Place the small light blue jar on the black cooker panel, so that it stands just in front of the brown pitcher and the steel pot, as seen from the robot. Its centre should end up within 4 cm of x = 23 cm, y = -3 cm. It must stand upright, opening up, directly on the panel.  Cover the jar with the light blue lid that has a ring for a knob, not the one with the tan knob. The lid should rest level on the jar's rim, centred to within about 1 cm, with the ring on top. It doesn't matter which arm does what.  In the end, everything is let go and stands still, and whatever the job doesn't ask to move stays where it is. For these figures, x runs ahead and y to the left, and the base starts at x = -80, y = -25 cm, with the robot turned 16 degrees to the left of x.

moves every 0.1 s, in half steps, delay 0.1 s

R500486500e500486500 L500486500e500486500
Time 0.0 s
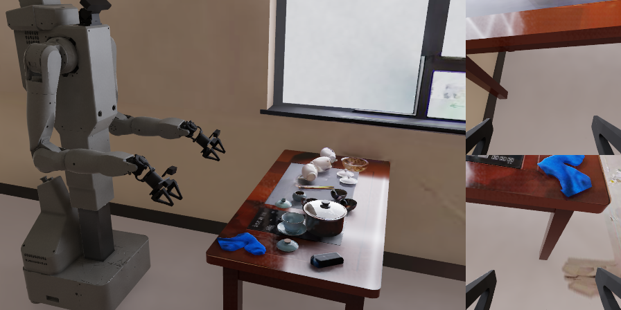C520 R443702650574560470472487405090e299672700 L485702785577562484469515406089e338671823 E500542

R499470498e499472498 L498476507e498472501
R499456498e499460498 L498464507e498460501
R499452498e499456498 L497460505e498456501
R499450498e499454498 L497460505e498454499
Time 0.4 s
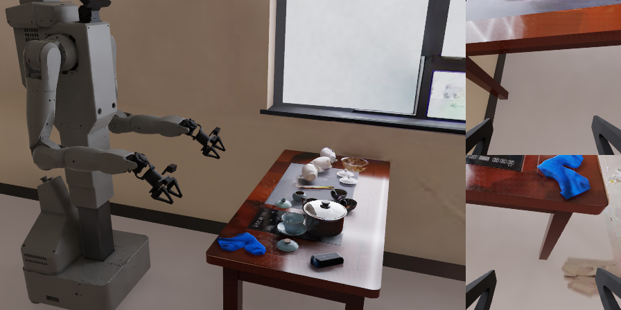C520 R442697650574560470472487405090e299667700 L485697785577562484469515406089e338667823 E500542

R499450498e499454498 L497458505e498454499
R499450498e499454498 L499456502e500454500
R501450498e499454498 L499456502e500454500
R499452498e499454498 L499456502e500454500
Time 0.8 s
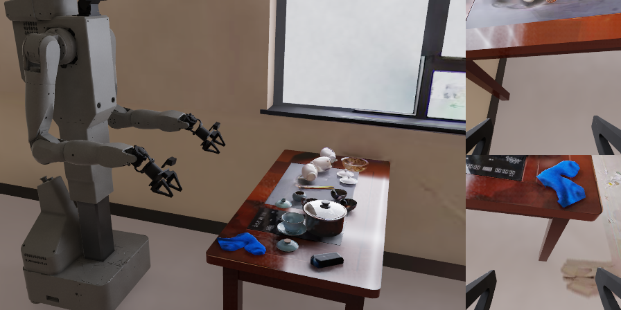C520 R443690650574560470472487405090e299661700 L485691785577562484469515406089e338661823 E500542

R499454498e499454498 L499456502e500454500
R500454500e500454500 L499456504e500454500
R500454500e500454500 L501456504e500454500
R499454498e500452500 L499456502e500454500
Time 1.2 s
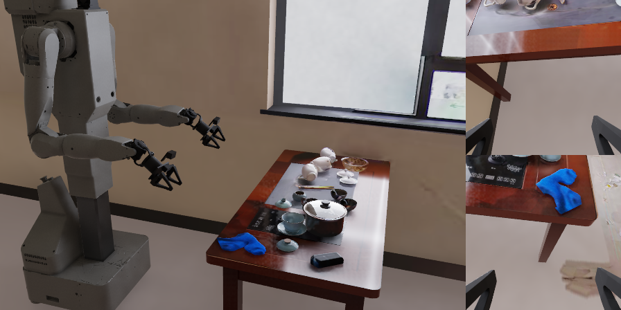C520 R443683650574560470472487405090e299654700 L485684785577562484469515406089e338654823 E500542

R499454498e499452498 L499454502e498454501
R500454500e499454498 L499456502e498454501
R500454500e500454500 L499456504e500454500
R500454500e500454500 L499456504e498454501
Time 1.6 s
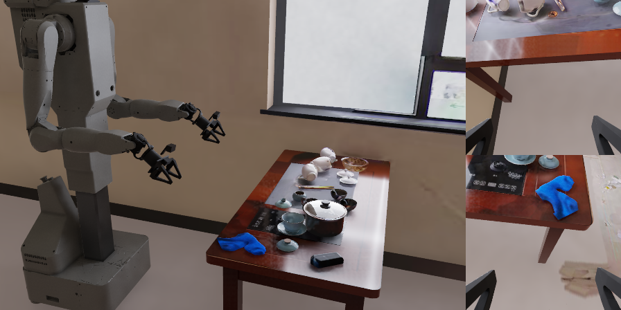C520 R443676650574560470472487405090e299647700 L485677785577562484469515406089e338647823 E500542

R500456500e500454500 L499458502e498456501
R499470498e499470498 L499472502e500470500
R499484498e499482498 L499486502e498482501
R498494501e500492500 L499494502e500492500
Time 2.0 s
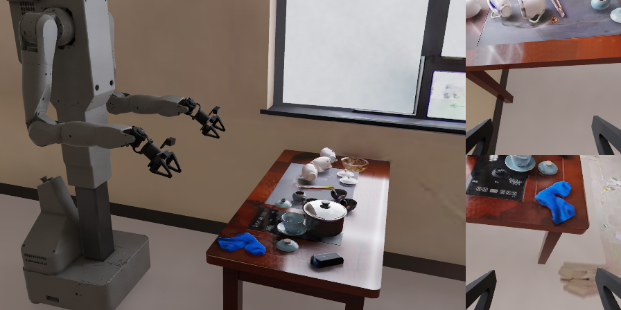C520 R443671650574560470472487405090e299642700 L485672785577562484469515406089e338642823 E500542

Re500496500 Le499496498
Re500496500 Le499496498
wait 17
R502496499
hold
hold
hold
B505501500
B510502500
B514502500
B518503500
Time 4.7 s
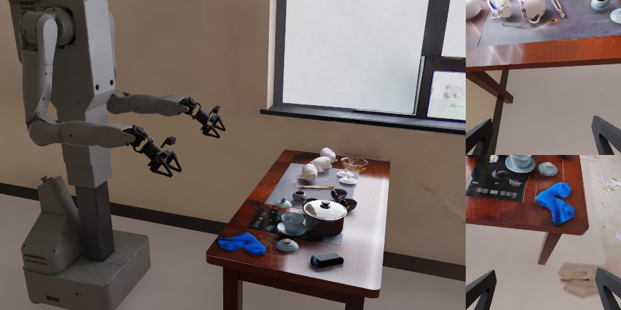C520 R444670650574560470472487405090e301642700 L486672784577562484469515406089e339641823 E500542

B519504500
B520504500
B520505500
B520505500
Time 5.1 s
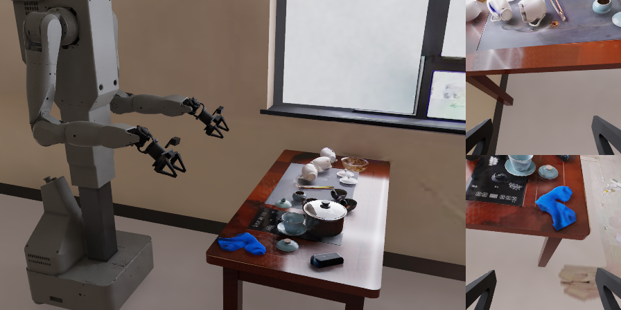C520 R449670649574560470472487405090e306642699 L491672783577562484469515406089e345641822 E500542

B520505500
B519505500
B519504500
B519504500
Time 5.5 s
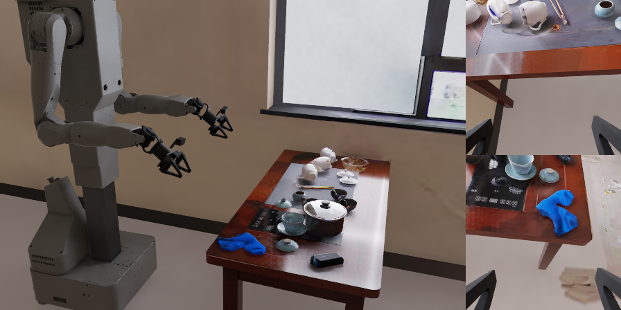C520 R454670648574560470472487405090e310642698 L496672783577562484469515406089e349641821 E500542

B519504500
B520504500
B520505500
B520505500
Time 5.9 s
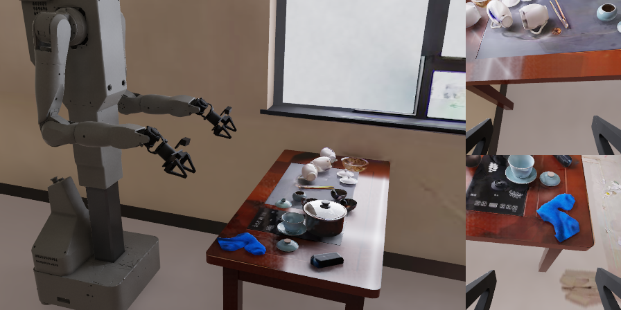C520 R459670647574560470472487405090e315642698 L500672782577562484469515406089e354641821 E500542

B520505500
B520505500
B519505500
B519504500
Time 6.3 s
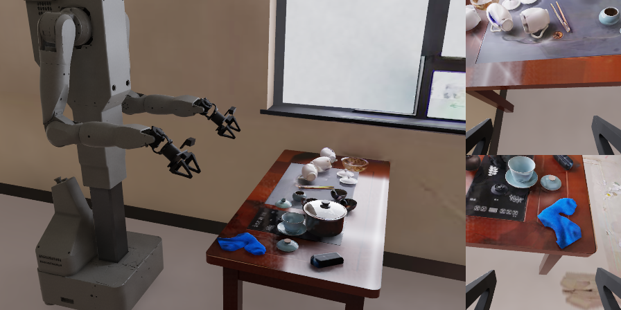C520 R464671647574560470472487405090e320642697 L506672782577562484469515406089e359641820 E500542

B519504500
B519504500
B520505500
B520505500
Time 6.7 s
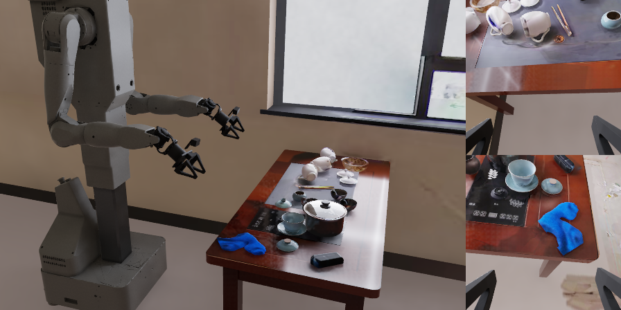C520 R469671646574560470472487405090e326642696 L511672781577562484469515406089e365641819 E500542

B520505500
B520505500
B520504500
B519504500
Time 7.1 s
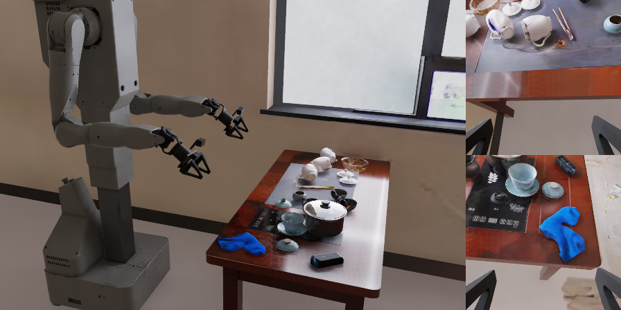C520 R474671645574560470472487405090e330642696 L516672780577562484469515406089e369641819 E500542

B519504500
B519505500
B520505500
B520505500
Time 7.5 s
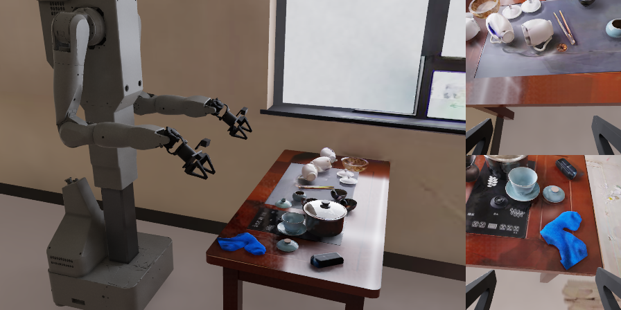C520 R479671645574560470472487405090e335642695 L520672779577562484469515406089e374641818 E500542

B520505500
B520504500
B519504500
B519504500
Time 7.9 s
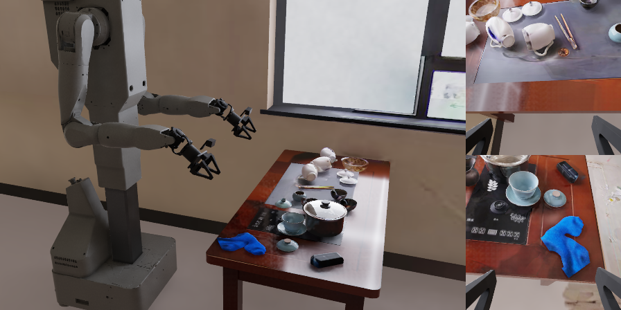C520 R484671644574560470472487405090e340642694 L525672779577562484469515406089e379641817 E500542

B519505500
B520505500
B520505500
B520505500
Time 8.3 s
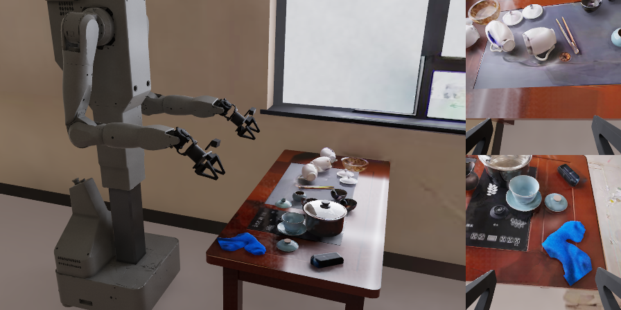C520 R489671643574560470472487405090e345642694 L530672778577562484469515406089e384641817 E500542

B520505500
B520505500
B519504500
B519504500
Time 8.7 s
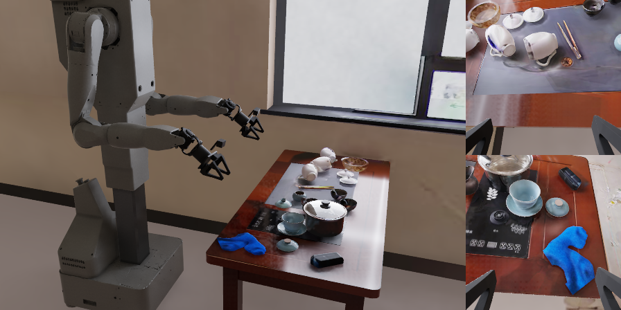C520 R494671643574560470472487405090e350642693 L535672777577562484469515406089e389641816 E500542

B519504500
B519505500
B520505500
B520505500
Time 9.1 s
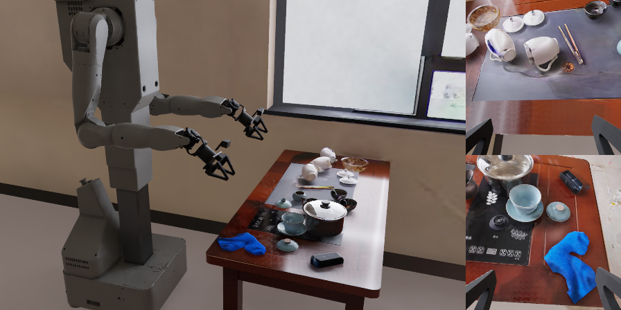C520 R498671642574560470472487405090e355642692 L540672777577562484469515406089e394641815 E500542

B520505500
B520504500
B520504500
B520504500
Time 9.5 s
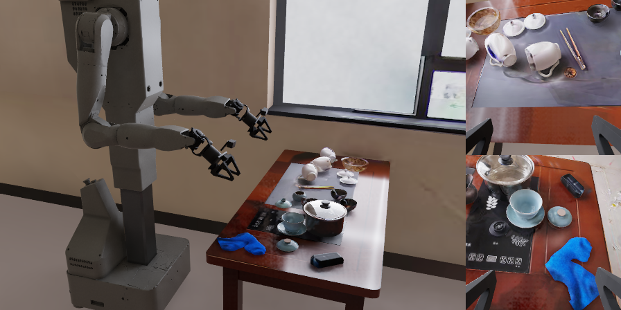C520 R504671641574560470472487405090e360642692 L545672776577562484469515406089e399641815 E500542

B519505500
B519505500
B519505500
B520505500
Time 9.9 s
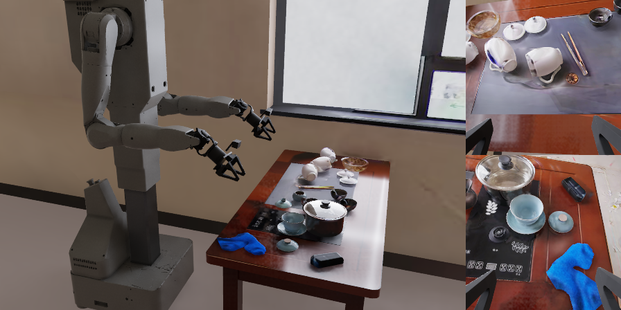C520 R509671640574560470472487405090e366642691 L551672775577562484469515406089e404641814 E500542

B520504500
B520504500
B520504500
B519505500
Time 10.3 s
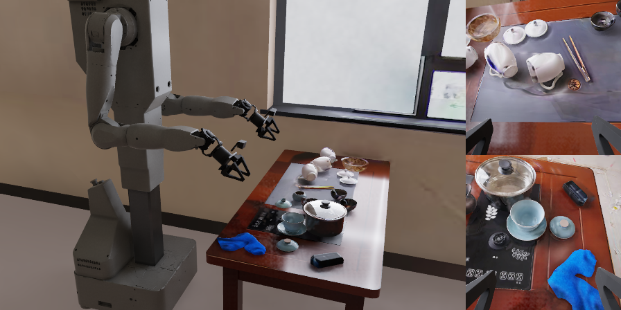C520 R514671640574560470472487405090e370642690 L555672775577562484469515406089e409641813 E500542

B519505500
B519505500
B520505500
B520504500
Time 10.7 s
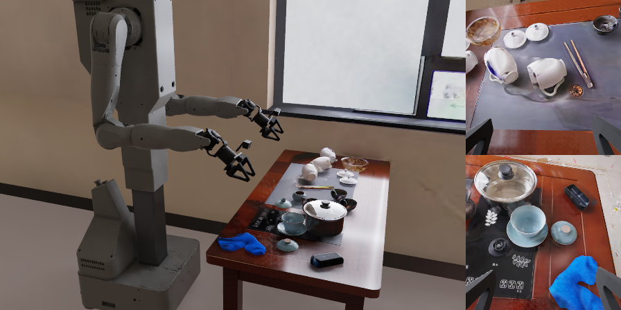C520 R519671639574560470472487405090e376642689 L561672774577562484469515406089e414641812 E500542

B520504500
B520504500
B519505500
B519505500
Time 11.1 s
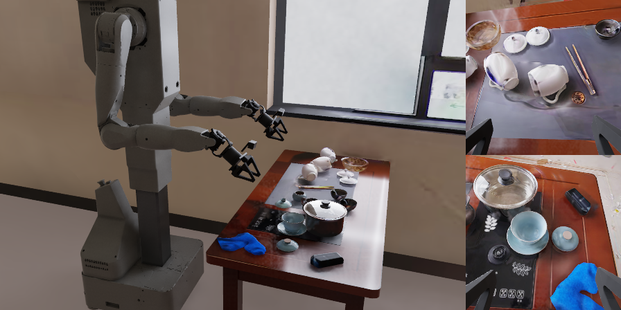C520 R524671638574560470472487405090e381642689 L566672773577562484469515406089e419641812 E500542

B519505500
B520505500
B520505500
B520505500
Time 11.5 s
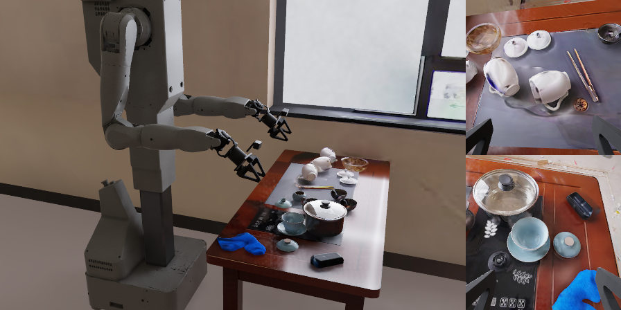C520 R529671638574560470472487405090e386642688 L571672773577562484469515406089e424641811 E500542

B520504500
B519504500
B519504500
B519505500
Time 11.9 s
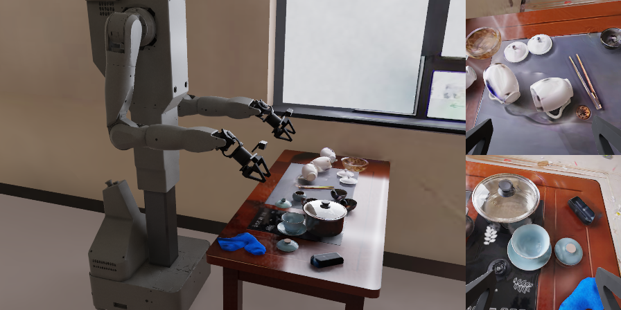C520 R533671637574560470472487405090e390642688 L575672772577562484469515406089e429641811 E500542

B520505500
B520505500
B520505500
B520504500
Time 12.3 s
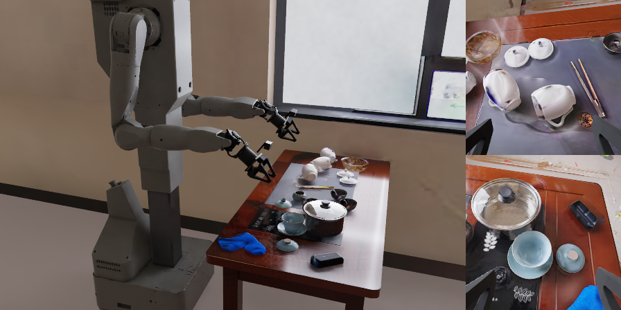C520 R539671636574560470472487405090e396642687 L581672771577562484469515406089e434641810 E500542

B519504500
B519504500
B519505500
B520505500
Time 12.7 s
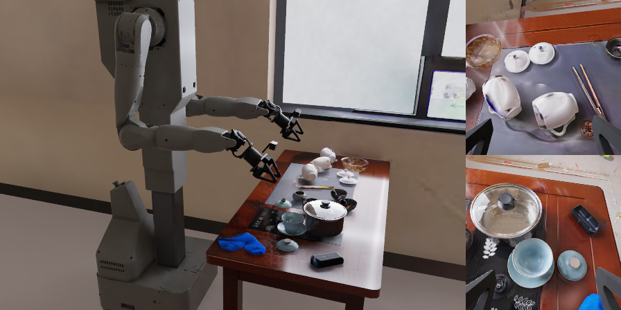C520 R544671636574560470472487405090e400642686 L586672770577562484469515406089e439641809 E500542

B520505500
B515504500
B510503500
B505502500
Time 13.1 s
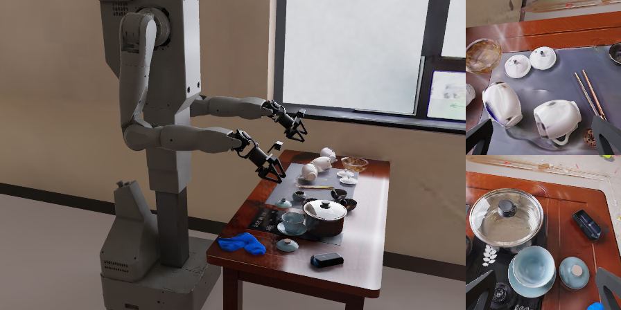C520 R548670635574560470472487405090e404642686 L590672770577562484469515406089e443641809 E500542

hold
hold
hold
R506508519502500501500
R512516538504502505500
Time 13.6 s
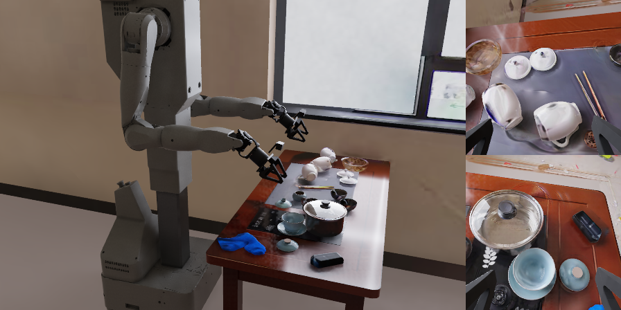C520 R548671635574560470472488405090e406642687 L590672770577562484469515406089e443641809 E500542

R521530569507502508500
R532536591509500508500
R537542600511502509500
R533546596510504512500
